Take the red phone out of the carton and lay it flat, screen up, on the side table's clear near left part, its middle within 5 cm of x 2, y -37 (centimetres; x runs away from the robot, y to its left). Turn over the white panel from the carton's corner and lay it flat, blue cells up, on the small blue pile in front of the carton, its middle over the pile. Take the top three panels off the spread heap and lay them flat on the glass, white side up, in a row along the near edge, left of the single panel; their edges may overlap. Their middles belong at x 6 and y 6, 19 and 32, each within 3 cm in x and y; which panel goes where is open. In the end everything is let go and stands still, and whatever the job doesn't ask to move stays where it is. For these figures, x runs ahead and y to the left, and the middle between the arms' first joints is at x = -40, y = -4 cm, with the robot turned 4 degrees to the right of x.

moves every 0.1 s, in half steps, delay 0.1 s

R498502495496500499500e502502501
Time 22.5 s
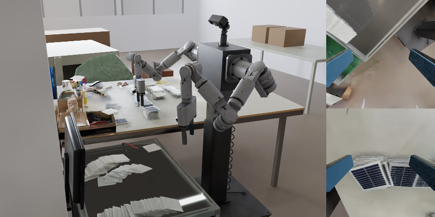C520 R461687793504600501466500594094e490647835 L532663595506600503539495592094e573626574

R499512478481504493500e511512506
R491516461464508487500e519522513
R480516450450514486500e525530518
R461506449438522488500e533534525
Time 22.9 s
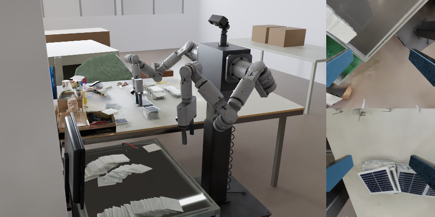C520 R459689787509598483470519593094e492650837 L532663595506600503539495592094e573626574

R440490459431530492500e536536528
R418474480429538497500e538534531
R402464511433542503500e539530533
R396458539440544506500e537524533
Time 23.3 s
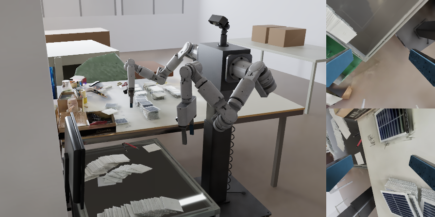C520 R444685780502577436490564577094e499656842 L532663595506600503539495592094e573626574

R404458559452542508500e532520529
R426466562465536508500e527516520
R456480546479522505500e519512513
R485496518491508501500e508504507
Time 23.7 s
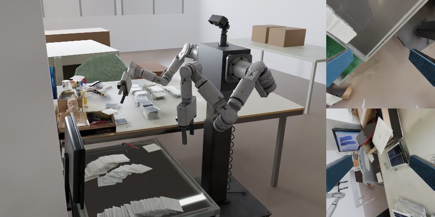C520 R425677790478553418503584554094e505660847 L532663595506600503539495592094e573626574

R499500504
hold
hold
R501502503
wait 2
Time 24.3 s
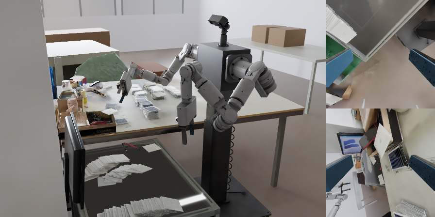C520 R424676791476551417504585552094e506660848 L532663595506600503539495592094e573626574

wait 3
R495506485494502500500e506510489
R483520449478506503500e517528459
R470536414462514505500e531546426
R468554401457520501500e541552411
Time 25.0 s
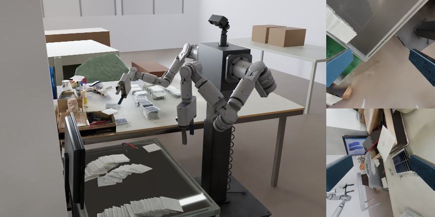C520 R421679785472541413503591542094e508663843 L532663595506600503539495592094e573626574

R473556411465522498500e542542415
R485540441477516498500e530526441
R496516475490506498500e513510475
R499504496
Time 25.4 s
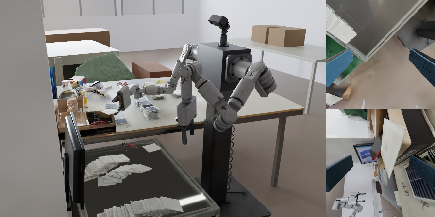C520 R417688769462522410508598521094e515671828 L532663595506600503539495592094e573626574

hold
hold
hold
R499500502500500500460
R499502502500500500460
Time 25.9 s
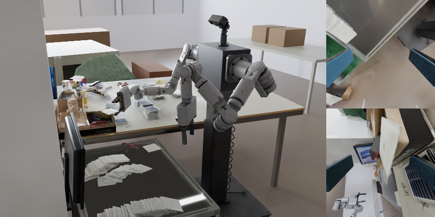C520 R417689769462522410508598520089e515671828 L532663595506600503539495592094e573626574

R499504502500500500460
R499504502500500500460
R499502502500500500460
R499500502500500500460
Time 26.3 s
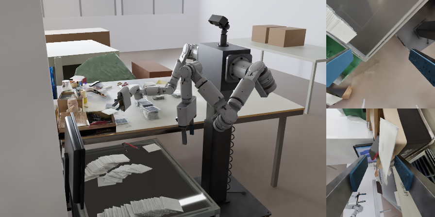C520 R417690769462522410508598520037e515671828 L532663595506600503539495592094e573626574

R500500500500500500470
R500500500500500500483
hold
hold
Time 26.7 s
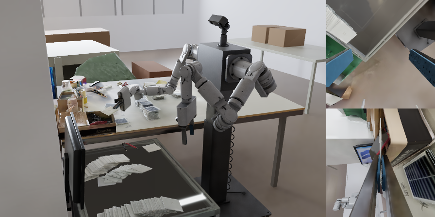C520 R417689769461521410508598520001e515671828 L532663595506600503539495592094e573626574

hold
R503494499501498498500e499500497
R513478500501494492500e488494493
R524462505502488484500e476488491
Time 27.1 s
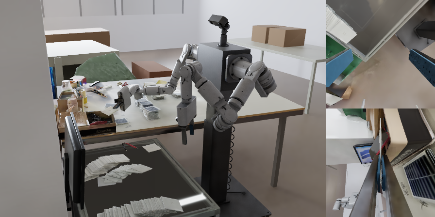C520 R418688770463523410510597521001e514671828 L532663595506600503539495592094e573626574

R533454514505486474500e464480489
R539454527508488467500e458474487
R543460539511492459500e457472484
R545466546512498455500e458470487
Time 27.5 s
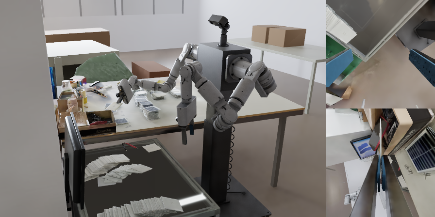C520 R425680775477534409529592527001e507666826 L532663595506600503539495592094e573626574

R542472547513502460500e466474488
R537480539511504466500e474478490
R523486523506504479500e483486494
R507494509501502492500e494496498
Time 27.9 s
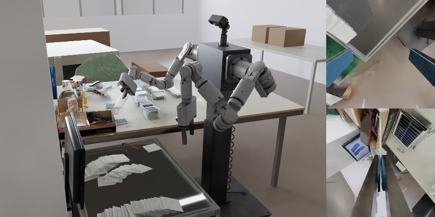C520 R433674784486546412554578533001e500661824 L532663595506600503539495592094e573626574

hold
hold
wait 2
R500500500494522459500
R500500500487542419500
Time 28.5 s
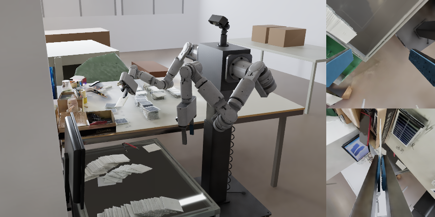C520 R434674784487546412562573529001e499661823 L532663595506600503539495592094e573626574

R501500498484546409500
R501498498485548407500e494494487
R501498498485548407500e498498495
R500500500484548409500
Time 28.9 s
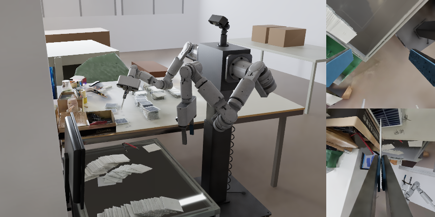C520 R434674784487546412599515493001e497659818 L532663595506600503539495592094e573626574

R500500500485548407500
R501498498485546407500
R500498500484548409500e495494492
R499500497484548409500e498498495
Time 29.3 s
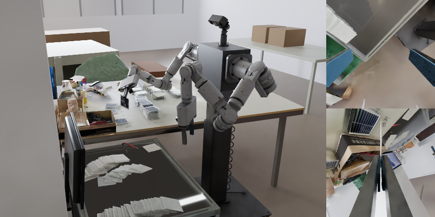C520 R434673784486545412574446460001e494656814 L532663595506600503539495592094e573626574

R500502500493526450500
R500498500499504491500
hold
hold
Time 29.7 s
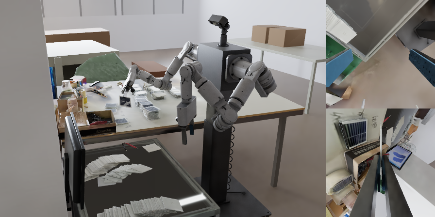C520 R434674784485546412547425453001e494656813 L532663595506600503539495592094e573626574

hold
R491508497499502496500e496496499
R473532488500506483500e489486496
R460560475501508473500e479476492
R463580463505506468500e474468490
R475586457510502467500e474466490
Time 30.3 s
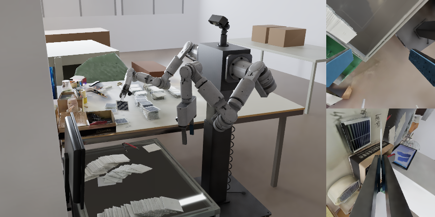C520 R428683781488548413534420451001e491652812 L532663595506600503539495592094e573626574

R490574458510496474500e477468494
R500546472508496484500e484478496
R500516489504498495500e494492498
hold
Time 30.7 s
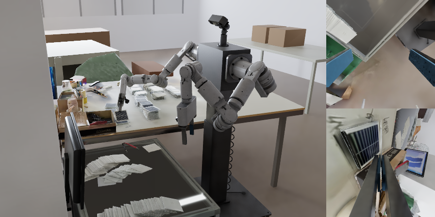C520 R427696773498554416522418447001e487647810 L532663595506600503539495592094e573626574

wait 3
R500502500
R500504500
R500504500
R499504497500502500500e511516517
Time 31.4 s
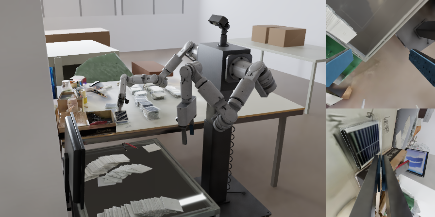C520 R426696773498554416522418447001e487647811 L532663595506600503539495592094e573626574

R499506497e512520519
R502510501
R499506502
hold
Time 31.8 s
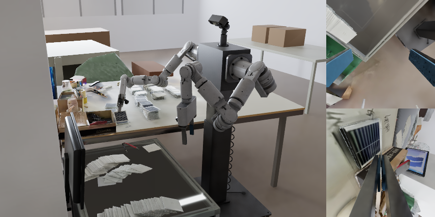C520 R426697772497554416521418446001e489650813 L532663595506600503539495592094e573626574

hold
Re504504508
Re504506508
hold
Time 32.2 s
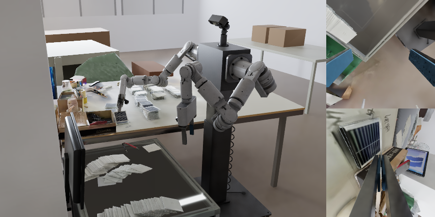C520 R426697772497554416522418447001e489650813 L532663595506600503539495592094e573626574

hold
hold
hold
R500500500500500500540
R500500500500500500540
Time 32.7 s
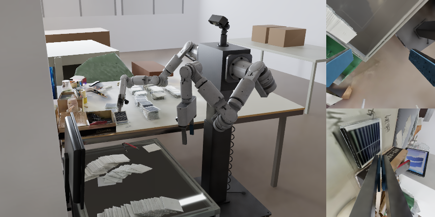C520 R426697772498554416522418447006e489650814 L532663595506600503539495592094e573626574

R500500500500500500540
R500500500500500500540
R500500500500500500540
R500500500500500500540
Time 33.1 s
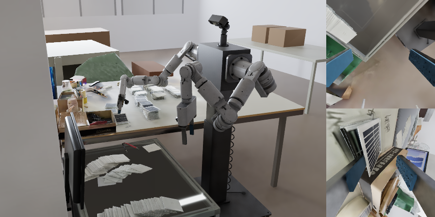C520 R426697772498554416522418447057e489650814 L532663595506600503539495592094e573626574

R500500500500500500531
R500500500500500500517
hold
hold
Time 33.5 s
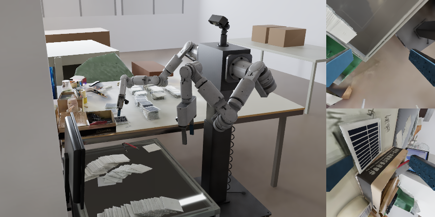C520 R426697772498554416522418447094e489650814 L532663595506600503539495592094e573626574

hold
hold
R498500506
R498498512
R496496516
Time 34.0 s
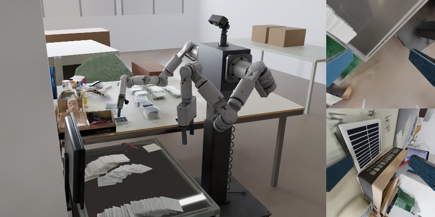C520 R426697773498554416521418446094e489650815 L532663595506600503539495592094e573626574

R496494518
R497484514
R499476508
R501474504e502502507
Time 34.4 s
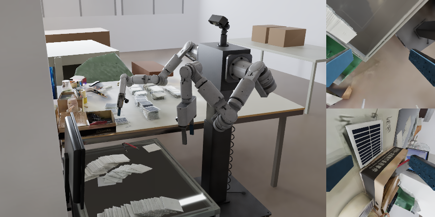C520 R425695776498555416521418446094e488649817 L532663595506600503539495592094e573626574

R499474502e502502507
R501474504
R501472504
R499472504
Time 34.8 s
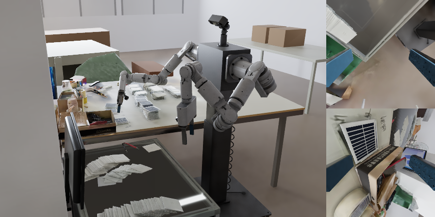C520 R425690777498555416521418446094e488649817 L532663595506600503539495592094e573626574

R499472502
R499482502
R499494502
hold
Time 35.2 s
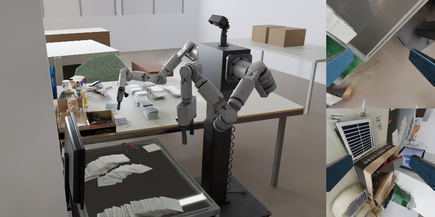C520 R425685777498555416522418446094e487648817 L532663595506600503539495592094e573626574

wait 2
R501488496499498502500
R501476492500496506500
R499472491501494509500
R499472491501494509500
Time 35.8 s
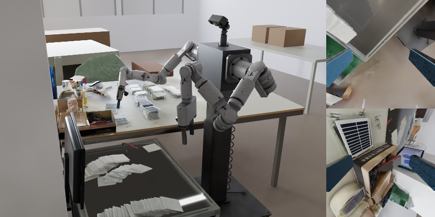C520 R425682778497555416524419446094e487647817 L532663595506600503539495592094e573626574

R501472492499494508500
R501474492499494508500
R499474491501494509500
R498478493499496508500
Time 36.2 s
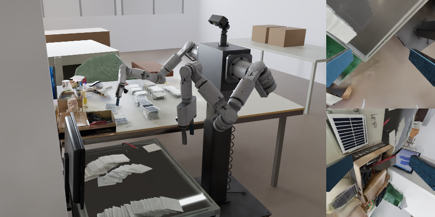C520 R425676776497555416531421447094e486646816 L532663595506600503539495592094e573626574

R499490496501472543500
R501498498503448580500
R501500503502444588500
R501502503502444588500
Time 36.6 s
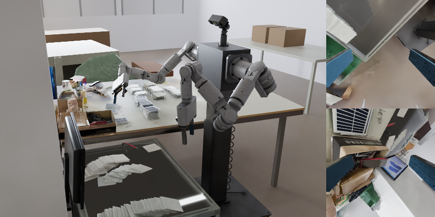C520 R425674774498554416573443462094e487646817 L532663595506600503539495592094e573626574

R500502500502444588500
R499500502502444588500
R499500502502442586500
R499502502504442587500
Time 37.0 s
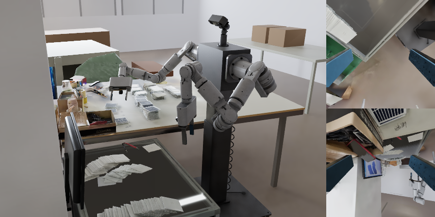C520 R425674774499554416600507503094e488649823 L532663595506600503539495592094e573626574

R499500502502444588500
R499500502502444588500
R500500500501470549500
R500500500501494509500
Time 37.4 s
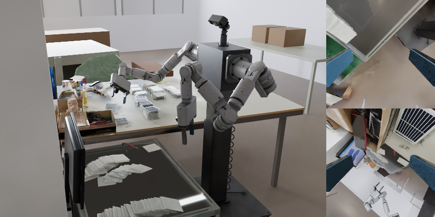C520 R425674774499555416569561539094e489649828 L532663595506600503539495592094e573626574

hold
hold
hold
hold
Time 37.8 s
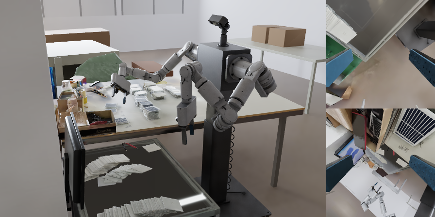C520 R425674774499555416567562540094e489649828 L532663595506600503539495592094e573626574

R501502498e500502500
R498504495502496507500e501500498
R496506488505490515500e498498495
R497508480510486521500e496496492
R494508475514480526500e495494492
R491510471516476531500e493490491
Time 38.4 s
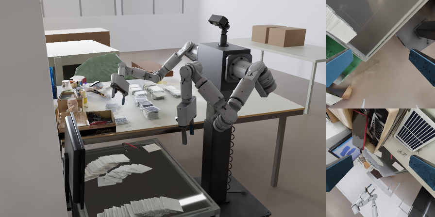C520 R424676772499560420555567549094e489649827 L532663595506600503539495592094e573626574

R489512466516472538500e493490489
R490514462518466543500e494490487
R491512461520462546500e492488486
R488510457521458548500e491486484
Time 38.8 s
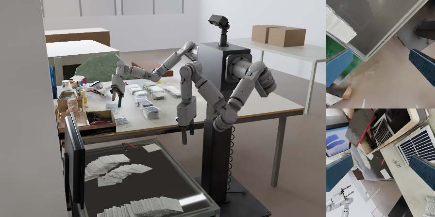C520 R422679765498569428520571568094e487646825 L532663595506600503539495592094e573626574

R488510457524454551500e491484484
R488510457525452554500e492484486
R486508457525448554500e492484486
R486506457525446554500e490482486
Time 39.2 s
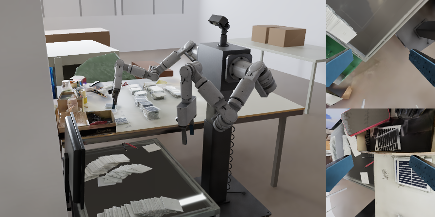C520 R419681756492579440467555577094e486643822 L532663595506600503539495592094e573626574

R487502455525444554500e491484488
R491500456527442555500e491482488
R490498458528442553500e493484489
R489498460526442550500e493482489
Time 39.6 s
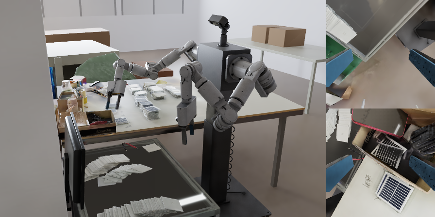C520 R416682747483585451421518559094e484640820 L532663595506600503539495592094e573626574

R491496461527444548500e493482491
R493494461526446546500e494484493
R494492464525448543500e494484493
R497494467524454539500e495486496
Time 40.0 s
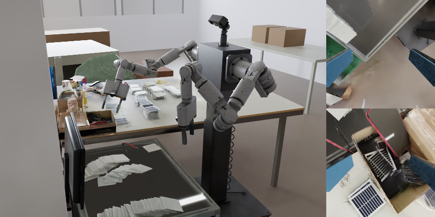C520 R415681739471586458405478520094e483636818 L532663595506600503539495592094e573626574

R498494470521458535500e495486496
R499494474519462530500e495488496
R499496478516468525500e495488496
R501496481514474520500e497490497
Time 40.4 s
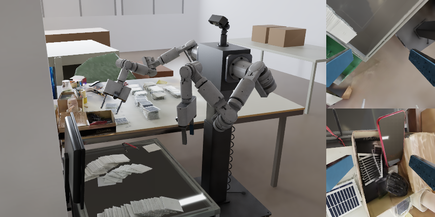C520 R414680733462584462412454486094e482634817 L532663595506600503539495592094e573626574

R500496487510480514500e497494497
R501498492505490508500e499496497
Re500498500
hold
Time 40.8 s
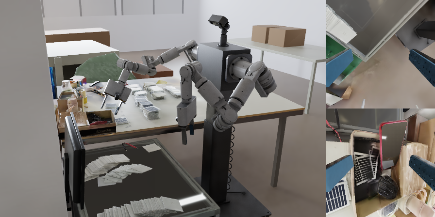C520 R414679731459583462419448472094e481632817 L532663595506600503539495592094e573626574

hold
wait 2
R495502496e499498496
R483506487498498499500e498496487
R473512475e499492474
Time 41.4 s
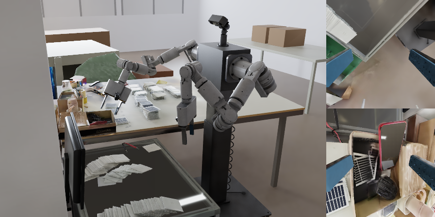C520 R413680730459583462419448472094e481632815 L532663595506600503539495592094e573626574

R464520465496498499500e499490461
R457526461494498500500e501488456
R456534463e503486452
R461538467499498502500e503482446
